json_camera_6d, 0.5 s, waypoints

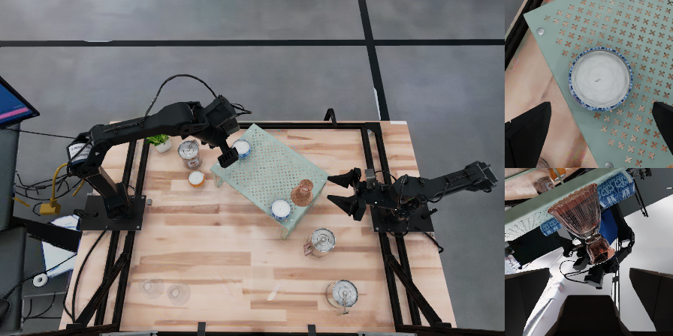R 229 58 887, -98 -19 11, -20 58 -79, 80. L -68 -72 960, 44 20 88, 40 83 -39, 74. Camera 1056, 0 -43 -90
{"right": {"position": [0.229, 0.058, 0.887], "rotation": [-0.084, 0.793, 0.603, -0.198, 0.580, -0.790], "gripper": 0.080}, "left": {"position": [-0.068, -0.072, 0.960], "rotation": [0.804, -0.523, -0.283, 0.403, 0.829, -0.389], "gripper": 0.074}}

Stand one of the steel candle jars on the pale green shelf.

{"right": {"position": [0.229, 0.058, 0.887], "rotation": [-0.084, 0.794, 0.603, -0.198, 0.579, -0.791], "gripper": 0.080}, "left": {"position": [-0.159, -0.060, 0.982], "rotation": [0.505, -0.775, -0.380, 0.730, 0.619, -0.290], "gripper": 0.080}}
